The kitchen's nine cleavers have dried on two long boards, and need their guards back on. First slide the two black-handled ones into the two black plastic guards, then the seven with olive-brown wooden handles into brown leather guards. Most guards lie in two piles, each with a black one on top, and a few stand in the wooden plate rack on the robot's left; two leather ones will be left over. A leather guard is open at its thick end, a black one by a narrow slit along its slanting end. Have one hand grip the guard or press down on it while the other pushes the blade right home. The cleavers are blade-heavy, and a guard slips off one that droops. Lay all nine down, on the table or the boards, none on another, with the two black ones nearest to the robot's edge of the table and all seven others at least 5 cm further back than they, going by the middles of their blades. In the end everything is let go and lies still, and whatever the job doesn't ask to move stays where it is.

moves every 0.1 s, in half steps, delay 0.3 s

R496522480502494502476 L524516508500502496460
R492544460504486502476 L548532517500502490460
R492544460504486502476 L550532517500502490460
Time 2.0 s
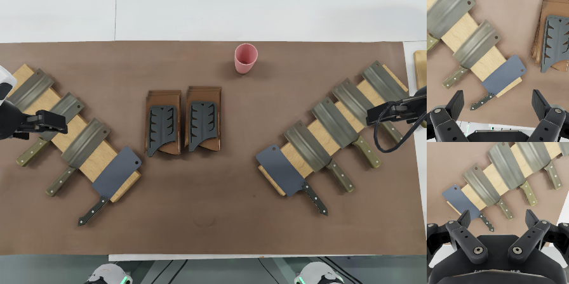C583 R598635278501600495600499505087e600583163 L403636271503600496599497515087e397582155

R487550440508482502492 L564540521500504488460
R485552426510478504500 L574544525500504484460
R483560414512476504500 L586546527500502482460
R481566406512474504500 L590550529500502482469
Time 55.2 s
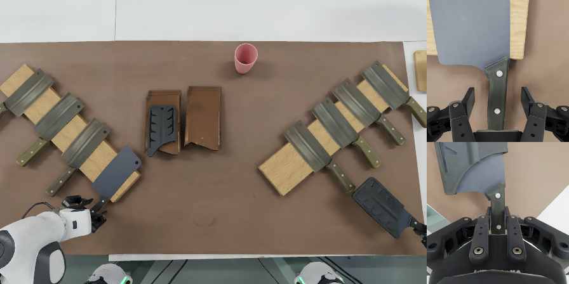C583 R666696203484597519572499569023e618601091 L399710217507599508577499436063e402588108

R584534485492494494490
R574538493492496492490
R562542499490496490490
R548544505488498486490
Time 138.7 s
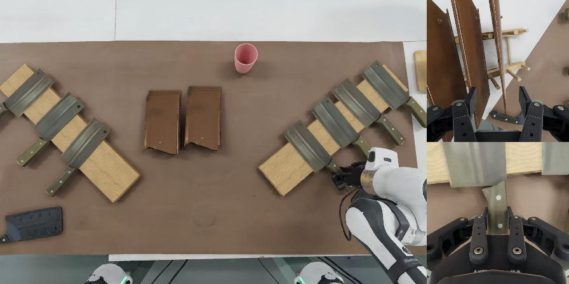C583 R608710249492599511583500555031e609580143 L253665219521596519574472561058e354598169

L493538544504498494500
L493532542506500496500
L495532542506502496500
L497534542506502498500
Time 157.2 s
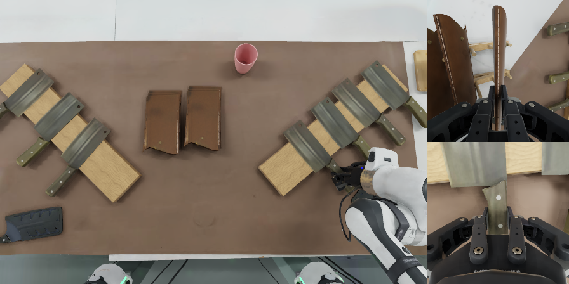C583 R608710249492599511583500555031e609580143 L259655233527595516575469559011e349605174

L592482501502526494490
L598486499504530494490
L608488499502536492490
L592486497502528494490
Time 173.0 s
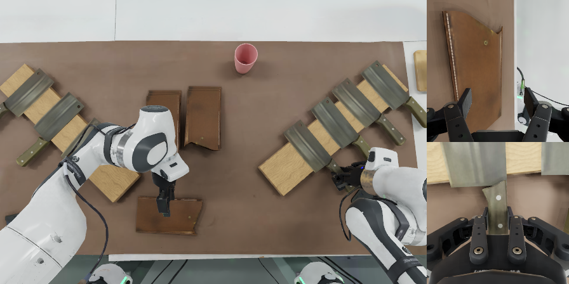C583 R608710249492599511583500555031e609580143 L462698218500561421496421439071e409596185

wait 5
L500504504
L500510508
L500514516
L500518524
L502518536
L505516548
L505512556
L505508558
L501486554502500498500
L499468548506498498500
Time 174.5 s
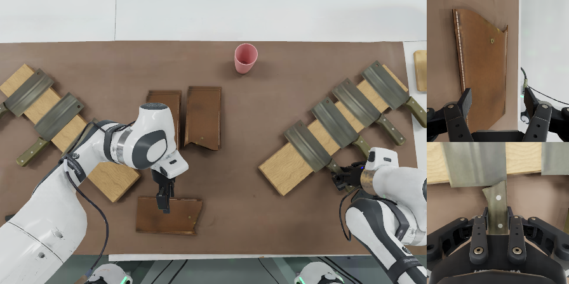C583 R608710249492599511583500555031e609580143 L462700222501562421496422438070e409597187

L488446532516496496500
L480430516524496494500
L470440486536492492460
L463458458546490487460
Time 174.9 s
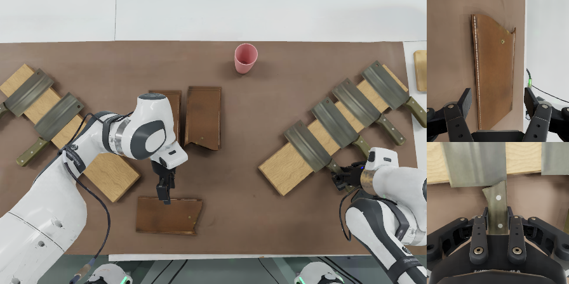C583 R608710249492599511583500555031e609580143 L462696229503565424495425435070e408596186

L459488432550488485460
L459506412552484483460
L461524412550482481461
L463532420546482483472
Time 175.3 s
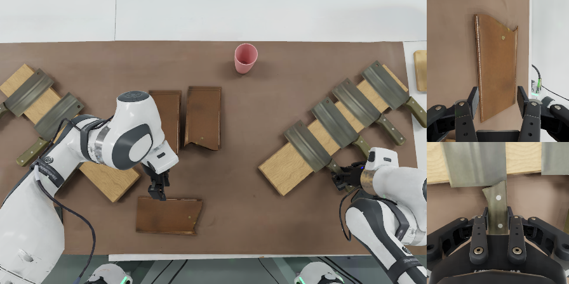C583 R608710249492599511583500555031e609580143 L458691228508580440493441420034e406588169

L469528436536484486486
L477526452530486486500
L488522466524488486500
L494520476520490486500
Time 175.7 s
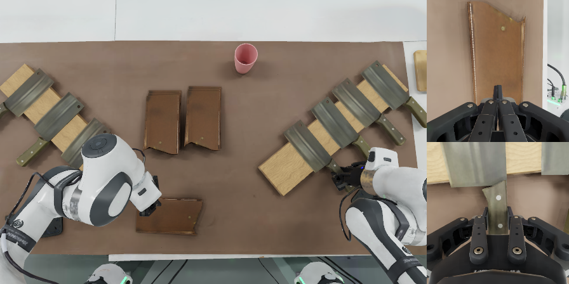C583 R608710249492599511583500555031e609580143 L452695219514590458495459409000e403582148

L500516480518490488500
L504510484514492488500
L508506484512492488500
L510504484512492488500
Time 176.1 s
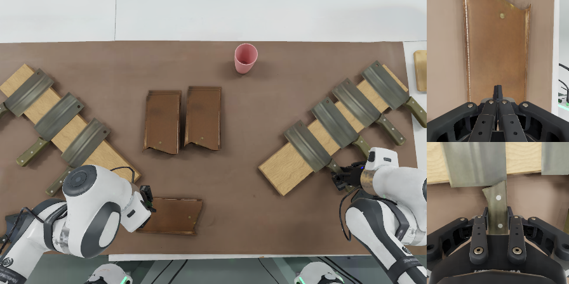C583 R608710249492599511583500555031e609580143 L448700215518594470496470405000e402581134

L510504484514492488500
L512502484512492490500
L512498486508494490500
L516494490506494492500
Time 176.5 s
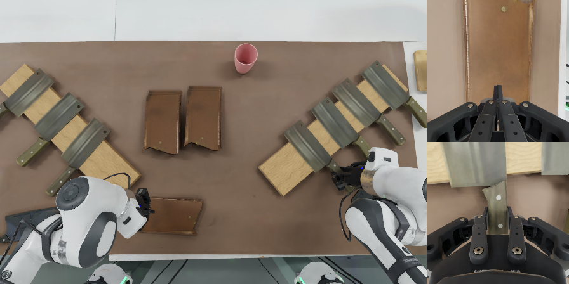C583 R608710249492599511583500555031e609580143 L447702214520595475497475403000e401581130

L518490494504494490500
L520490496504494490500
L520492494502494490500
L520492494502496492500
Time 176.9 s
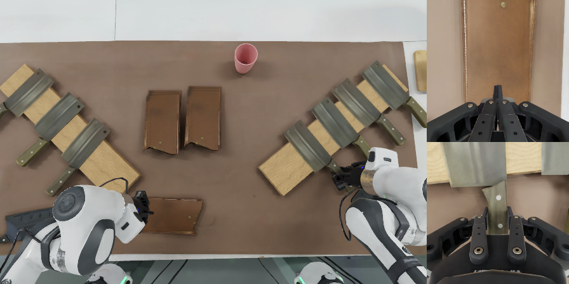C583 R608710249492599511583500555031e609580143 L446702213521595478498478403000e401582127

L520492494502496492500
L520492494502496492500
L518492496502496492500
L518492496502496492500
L518492496502496492500
L518492496502494492500
L518492496502494492500
L516492494502496492500
L514492494502496494500
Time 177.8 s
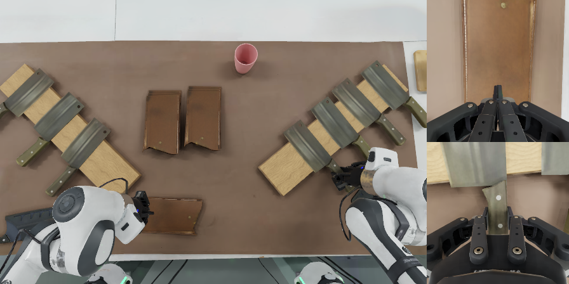C583 R608710249492599511583500555031e609580143 L447702213521595478498478402000e401582127

L512492496502496494500
L512494496502496494500
L512494496500496494500
L512494496500496494500
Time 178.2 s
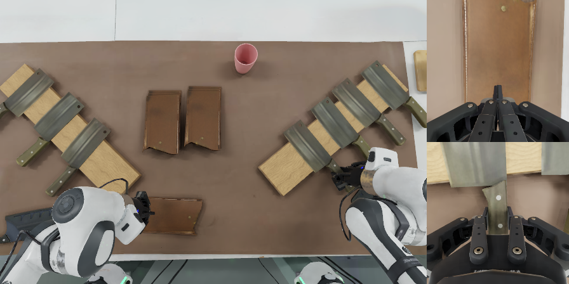C583 R608710249492599511583500555031e609580143 L447702213522595478498478402000e401582126

L512494496500496494500
L512494496500496494500
L512494496500496494500
L510494496
L506496496
L502498498
hold
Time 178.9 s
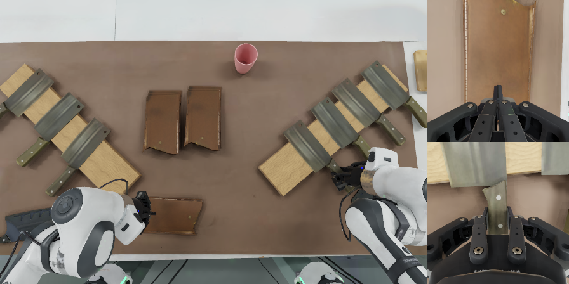C583 R608710249492599511583500555031e609580143 L448702213524595478499478402000e401582126

hold
hold
hold
R500486500
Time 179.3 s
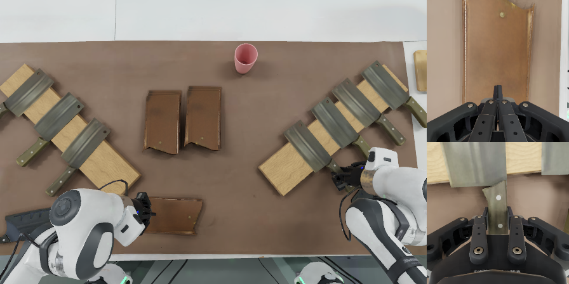C583 R608710249492599511583500555031e609580143 L448701212525595479499478402000e400582125

R500472500
R500454500
R498440502
R498436502
R498436502
R500452500506498498490
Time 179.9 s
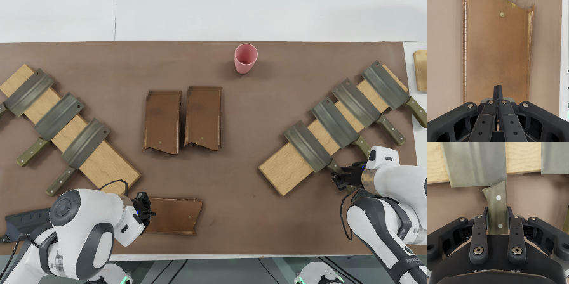C583 R608707249492599509584502555031e609580142 L448701213525595479499478402000e400582125

R502466498506498498490
R504476498
R504480498
R504482498
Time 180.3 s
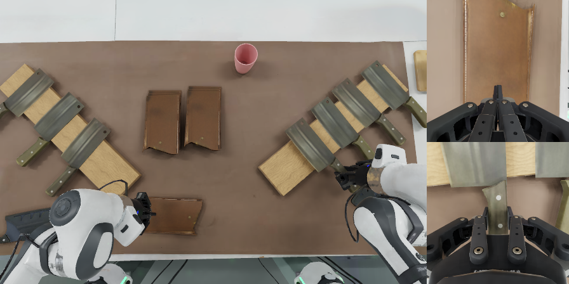C583 R607702249491599509583502555031e610580139 L448701213525595479499478402000e400582125

R504482498
R504482498
R504482498
R504482498
R502482498
R502486496
R500494496
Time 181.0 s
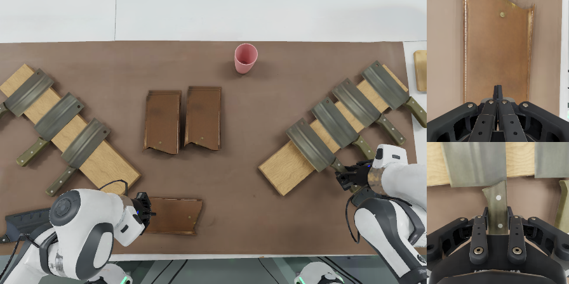C583 R607701249492599510583501556031e610581138 L448701213525595479499478402000e400582125

R500500494
R500502494
R500504494
R500502496
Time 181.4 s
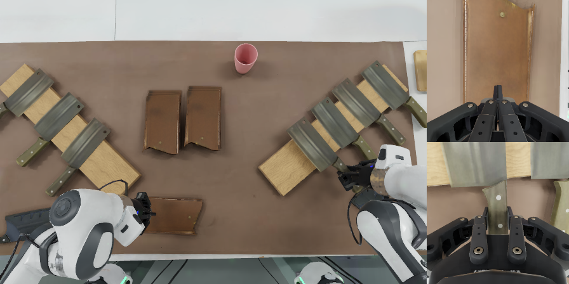C583 R608699249492599511583500556031e610581136 L448701213525595479499478402000e400582125

R500502496
R500502496
R500502496
R500502496
R500502496
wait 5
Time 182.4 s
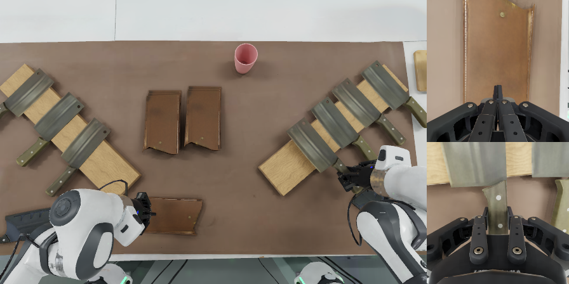C583 R608700249492599511583500556031e610581136 L448701213525595479499478402000e400582125

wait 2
R484500490500492500490 L500508486500502500500
R468500480500486498490 L500516472500504500500
R444498465500474498490 L500524474
R425494451500466500490 L500528480
R425492449498464500490 L498524490
